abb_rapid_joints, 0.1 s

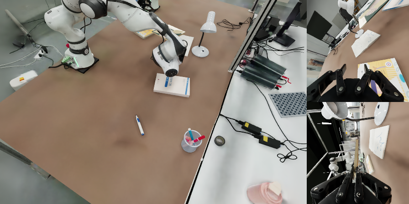R joints -9 46 19 -98 62 89 -46, 507 -196 196, -44 89 -8, -1 -10 -100, 12. L joints -80 13 -12 -135 57 107 -98, 194 114 168, 78 25 -57, -20 -77 -61, 69. Camera 861 -1163 862, -24 54 -80, 88 47 6
T_ROB_R: MoveAbsJ [-9.5,45.5,18.9,-97.9,62.1,88.7,-46.0], vmax, fine, tool0;
T_ROB_R: g_MoveTo 11.5;
T_ROB_L: MoveAbsJ [-80.1,12.6,-11.6,-134.6,56.7,107.1,-98.4], vmax, fine, tool0;
T_ROB_L: g_MoveTo 68.7;

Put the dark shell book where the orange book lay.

T_ROB_R: MoveAbsJ [-8.4,43.8,21.3,-101.2,64.8,90.2,-47.0], vmax, fine, tool0;
T_ROB_R: g_MoveTo 0.3;
T_ROB_L: MoveAbsJ [-82.0,17.5,-11.7,-131.0,65.1,102.9,-92.2], vmax, fine, tool0;
T_ROB_L: g_MoveTo 67.8;
